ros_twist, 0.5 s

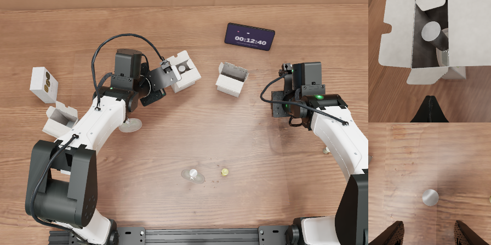R 367 -233 86, 44 2 -90, 5 -100 0, 44. L 435 110 101, 56 -42 -72, -82 -42 -39, 0. Camera 31 36 905, 32 1 -95, -1 -100 -1

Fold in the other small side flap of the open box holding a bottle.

right_twist: {linear: {x: 0.040, y: 0.001, z: -0.089}, angular: {x: 0.01, y: 0.00, z: 0.00}}
right_gripper: {position: 0.039}
left_twist: {linear: {x: 0.020, y: -0.023, z: 0.059}, angular: {x: 0.00, y: -0.04, z: 0.02}}
left_gripper: {position: 0.000}
